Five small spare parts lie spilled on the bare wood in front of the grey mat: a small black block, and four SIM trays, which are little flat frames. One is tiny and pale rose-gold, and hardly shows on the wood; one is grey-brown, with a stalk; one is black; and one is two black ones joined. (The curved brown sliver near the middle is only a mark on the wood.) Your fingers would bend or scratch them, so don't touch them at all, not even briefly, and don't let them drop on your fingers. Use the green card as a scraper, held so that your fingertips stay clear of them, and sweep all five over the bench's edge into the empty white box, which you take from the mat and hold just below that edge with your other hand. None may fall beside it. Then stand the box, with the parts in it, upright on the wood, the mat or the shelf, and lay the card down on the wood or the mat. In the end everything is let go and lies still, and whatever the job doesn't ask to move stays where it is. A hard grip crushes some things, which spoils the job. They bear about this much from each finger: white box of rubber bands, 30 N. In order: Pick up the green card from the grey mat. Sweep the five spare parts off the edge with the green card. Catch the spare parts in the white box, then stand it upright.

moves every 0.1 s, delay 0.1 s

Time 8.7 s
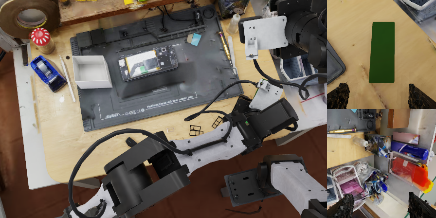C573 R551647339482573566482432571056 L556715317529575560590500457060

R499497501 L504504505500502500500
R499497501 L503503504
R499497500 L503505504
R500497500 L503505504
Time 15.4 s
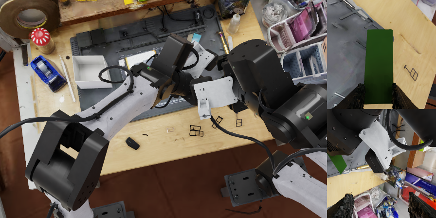C573 R527664317474574562473432569056 L522704323568573509558454433029

R492525482503513500500 L478473484492517488500
R492526482504513500500 L478471486492517488500
R492527484504512499500 L480475486492517488500
R490529494504513499500 L476482482489517489490
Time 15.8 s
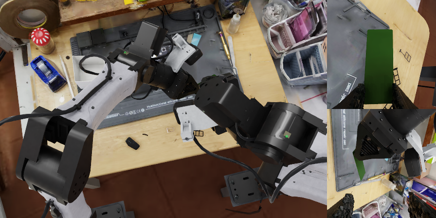C573 R520670309473573563474432569056 L514699325574568499548447430029

R488530503504513499500 L475489478486518489490
R489528507504511500500 L477489477486516490504
R490522511505509501500 L482487478487514490500
R492515513505507502500 L487485477488512491500
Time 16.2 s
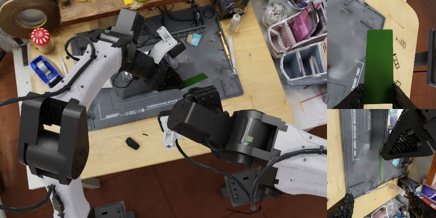C573 R513680307479575563476434571056 L505697326577562486536440429029

R494512514505506501500 L491484478489510491500
R496513513505505499500 L493485480490508492500
R500514511504505498500 L494486481490507493500
R502513510504504498500 L496486484491505494490
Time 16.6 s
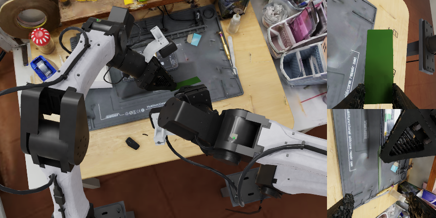C573 R508683310477573564480432571056 L500696324578558476526435429029

R504512509504504497500 L497486485491504494504
R505513509504504497500 L497486485490504494500
R505513508503503496500 L497487487490503494500
R506513508503503495500 L498487487490503495490
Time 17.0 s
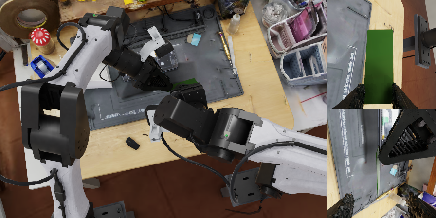C573 R506684312477573565482431570056 L498696324578556472522434428029

R507511506503503495500 L500487486491502495490
R509510504503502495500 L502487487491501496504
R510508503503502495500 L503487488492500496500
R511508502503502495500 L503488489492500496500
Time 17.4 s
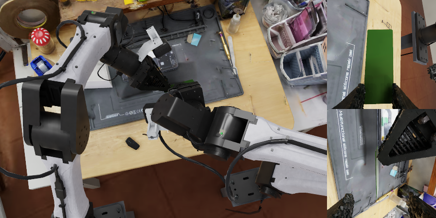C573 R505685313477572565482431570056 L497696323578555470520433429029

R511508502503502495500 L503488490492499496500
R512509502503502495500 L503488490492499496500
R512509502503502495500 L503488490492499496500
R512509502503502495500 L503488490492499496490
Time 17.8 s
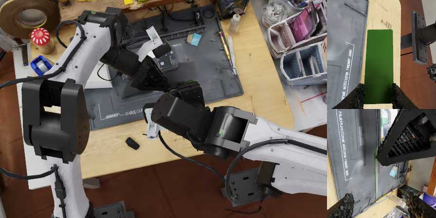C573 R505685313477572565482431570056 L497696323578555470520433429029

R512508502503502495500 L504488490492499496490
R511507502503503495500 L504488490492499496504
R511507502502503495500 L504488490492499496500
R512507502503502495500 L503488490492499496500
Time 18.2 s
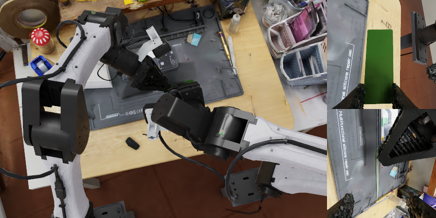C573 R505685313477572565482431570056 L497696323578555470520433429029

R512507502503502495500 L503488490492499496490
R512507502503502495500 L503490490492500497504
R512507502502503495500 L502491491493500498500
R512507502502503495500 L502491492493500498500
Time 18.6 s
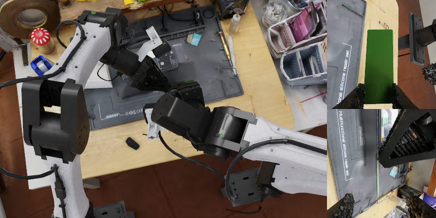C573 R505685313477572565482431570056 L497695323579554469520431430029

R512507502503502495500 L502492492494500498500
R512507502503502495500 L502492492494500498490
R512507502503502495500 L502493492494500498490
R511507502502503495500 L502493492494500498504
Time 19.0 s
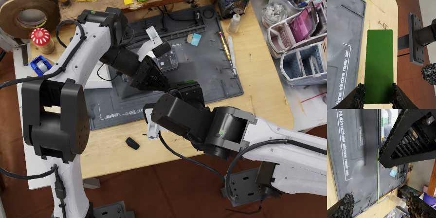C573 R505685313477572565482431570056 L497694323579554469520431430029

R511507502503503495500 L502493492494500498500
R512507502503502495500 L502493492494500498500
R512507502503502495500 L502493492494500498500
R512507502503502495500 L502493493494500498500
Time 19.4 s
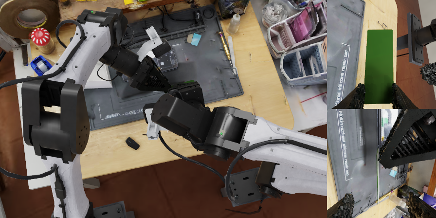C573 R505685313477572565482431570056 L497694322579553469519431431029

R512507502502503495500 L502495494495500499500
R512507502502503495500 L501497496497500499500
R512507502503502495500 L501498497498500500490
R512507502503502495500 L501499498
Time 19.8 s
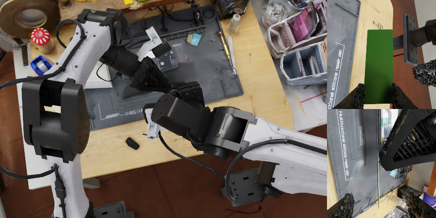C573 R505685313477572565482431570056 L498693321580551467519428433029

R512507502503502495500 L501499498499500500504
R510512508502503495500 L501499498
R510516512502503495500 L501499498
R509520514502502495500 L500499498499500500490
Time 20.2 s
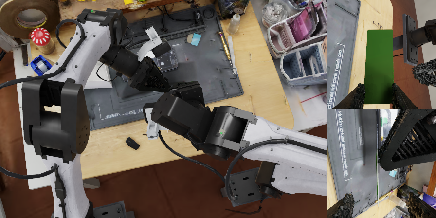C573 R505685314478572566483431570056 L498693321580551467519428433029

R508519509502501495500 L501499498499500500504
R506516506502500496500 L501499498
R505514506501500496500 L500499498
R506515507501500496500 L500500498499500500490
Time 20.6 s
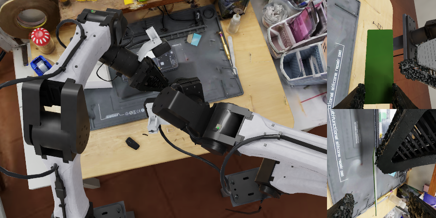C573 R505688318479571567483430569056 L498693321580551467518428433029

R506517506500500496500 L501499498
R506517505500500496500 L500500498499500500504
R506517505500500496500 L500499498
R507515503501501496500 L500500498
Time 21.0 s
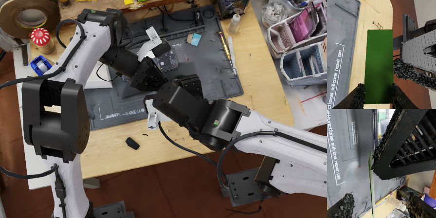C573 R505690320479571567483430569056 L498693321580551467518428433029

R508514501501501496500 L500500498
R508512499501501496500 L500500498499500500490
R509511499500501496500 L500500498499500500504
R509511499500501495500 L500500498
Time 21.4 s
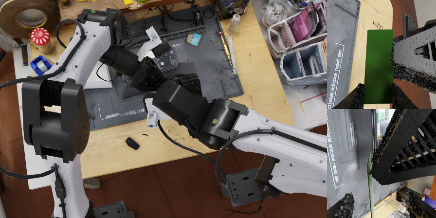C573 R505690321478571567483430569056 L498693321580551467518428433029

R509511499500501495500 L500500498
R509511499500501495500 L500500498499500500490
R509511499500501495500 L500500498
R510510499500501496500 L500500498499500500504
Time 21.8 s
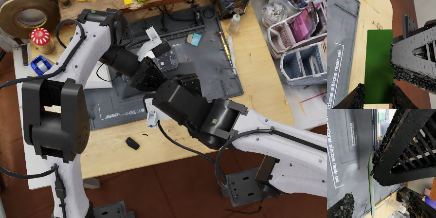C573 R505691321478571567483430569056 L498693321580551467518428433029

R510510499500501496500
R509510499500501496500
R509510499500501496500
R509510499501501496500 L500500499499500500490
R509510499501501496500 L500500499499500500504
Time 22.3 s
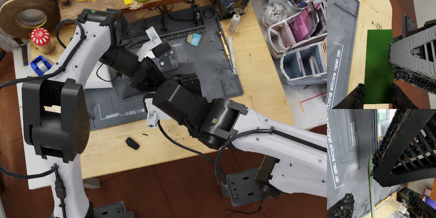C573 R505691321478571567483430569056 L498693321580551467518427434029

R510510499501501496500
R510510498500501495500
R511510498500501495500
R510510498500501495500 L500501500500500500490
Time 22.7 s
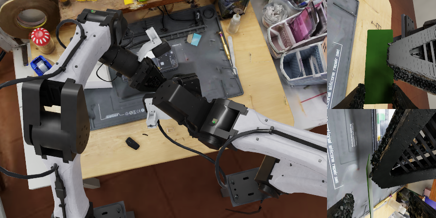C573 R504691321478571567483430569056 L498692321580550467518427434029

R510510498500501495500
R510510498500501495500 L500501500500500500504
R510510498500501495500
R510510498500501495500
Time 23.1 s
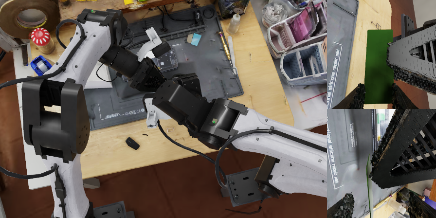C573 R504691321478571567483430569056 L498692321580550467518427434029

R510510498500501495500 L500501500500500500490
R509507499501501496500
R506503500501501497500 L500501500500500500504
R504500501
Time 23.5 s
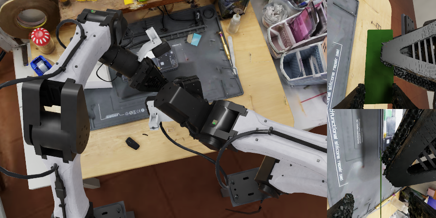C573 R506694320480572566481431570056 L498692321580550467518427434029

R503499501502501499460
R503499501502501499460
R503499501502501499469
R503498502502502499488
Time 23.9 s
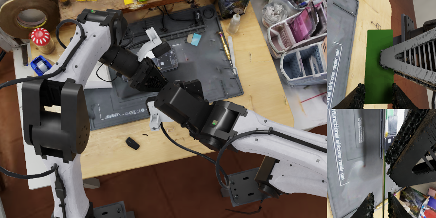C573 R506694320480572566481431569009 L498693321580550466518427434029

R503498501
R504500500 L500500501501500500490
R504500500 L500500501501500500504
R504500500
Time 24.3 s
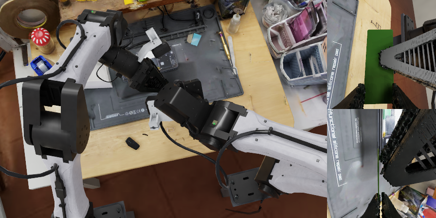C573 R506693320480572567481430569005 L498693320580550466518427435029

R504500501500501498506
R505500501 L500500501501500500490
R504500500
R503500499 L500500501501500501504
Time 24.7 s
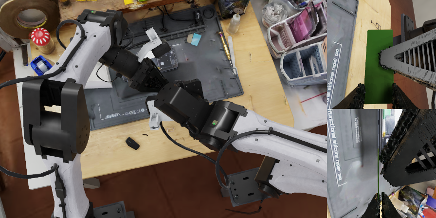C573 R506693320480572567481430569005 L498693321580550466518427434029

R503500499
R504500500
R504500500
R503500500
R503500499
R503500499 L500500501500500501490
R503500499 L500500501501500501504
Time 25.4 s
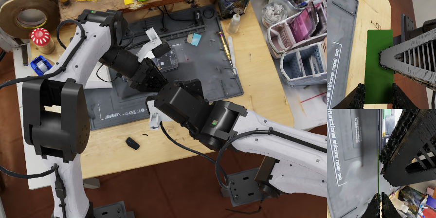C573 R506693320480572567481430569005 L498693321580550466518427434029

R503500500
R504500500
R503500500 L500500501501500500490
R503500499
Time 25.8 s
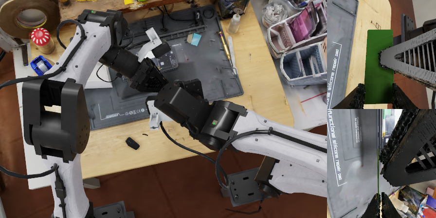C573 R506693320480572567481430569004 L498693321580550466518427434029

R503500499 L500500501501500500504
R503500500
R504500500
R503500500 L500500501500500501490
